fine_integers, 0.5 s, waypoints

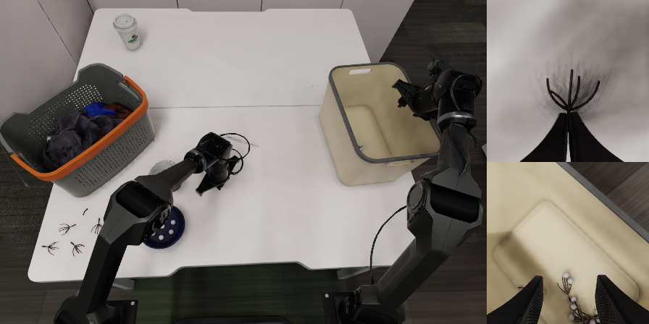R 494 -501 255, 46 -18 -87, -64 -75 -18, 39. L 373 36 22, -3 2 -100, 71 -71 -4, 2. Camera -2 -2 866, 48 -5 -88, -3 -100 3
49361,-50085,25549,-28242,11190,-7979,3877,37322,3568,2228,-28719,-11934,385,159

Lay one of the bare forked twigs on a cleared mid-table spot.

49407,-50072,25588,-28144,11276,-8050,4008,37590,3546,1233,-28794,-12026,279,2356
